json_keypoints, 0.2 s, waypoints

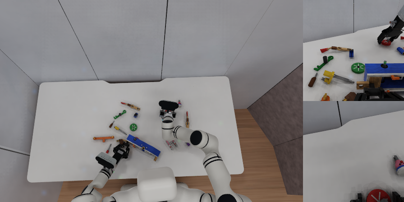R 478 -89 20, 50 -10 -86, -20 -98 0, 60. L 285 160 39, 75 -43 -50, -49 -87 1, 24. Camera 68 22 1350, 34 -1 -94, -3 -100 0
{"right": {"points": [418.3, -76.7, 123.9, 485.5, -49.8, 20.3, 469.9, -127.8, 20.4]}, "left": {"points": [194.4, 211.6, 99.2, 273.9, 141.1, 39.3, 295.5, 179.2, 39.0]}}

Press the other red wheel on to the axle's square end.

{"right": {"points": [417.7, -76.2, 123.3, 484.4, -48.3, 19.4, 468.7, -127.4, 19.3]}, "left": {"points": [194.4, 211.5, 99.4, 278.1, 148.5, 39.2, 291.2, 171.7, 39.0]}}
